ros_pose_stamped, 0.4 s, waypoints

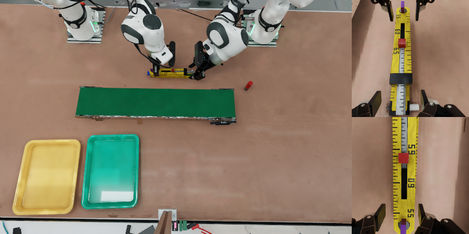R 270 -75 46, 0 0 -100, 100 1 0, 56. L 273 103 33, 0 -59 -81, -100 0 0, 66. Camera 865 19 1036, -32 1 -95, -1 100 1
right_pose: {position: {x: 0.2703, y: -0.0749, z: 0.0460}, orientation: {x: -0.704, y: -0.710, z: 0.001, w: 0.002}}
right_gripper: {position: 0.0560}
left_pose: {position: {x: 0.2731, y: 0.1035, z: 0.0331}, orientation: {x: 0.673, y: -0.671, z: 0.219, w: 0.220}}
left_gripper: {position: 0.0657}

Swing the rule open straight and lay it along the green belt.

right_pose: {position: {x: 0.2739, y: -0.0703, z: 0.0463}, orientation: {x: -0.705, y: -0.710, z: 0.000, w: 0.002}}
right_gripper: {position: 0.0558}
left_pose: {position: {x: 0.2756, y: 0.0977, z: 0.0170}, orientation: {x: 0.672, y: -0.676, z: 0.214, w: 0.214}}
left_gripper: {position: 0.0660}
